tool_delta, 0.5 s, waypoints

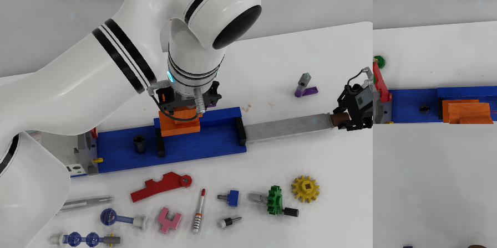R 311 732 390, -16 98 10, 17 13 -98, 26. L 1 557 318, -4 97 24, 99 0 16, 44. Camera 785, 0 89 46, 100 0 0

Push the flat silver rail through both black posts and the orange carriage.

R504502499501502501474 L499515507500500500456
